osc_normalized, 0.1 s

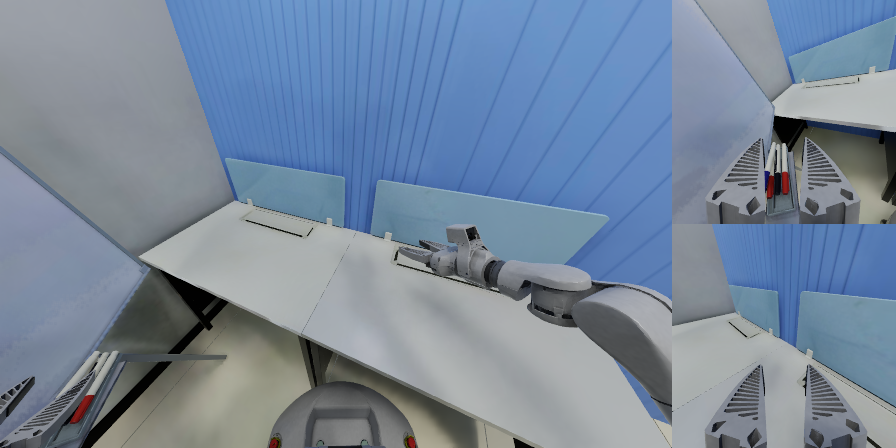R 520 -231 230, 82 34 -46, 38 -92 0, 75. L 171 528 223, 84 34 -42, 20 -92 -34, 70. Base. Camera 54 23 664, 81 -1 -59, -1 -100 0

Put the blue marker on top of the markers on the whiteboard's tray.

done
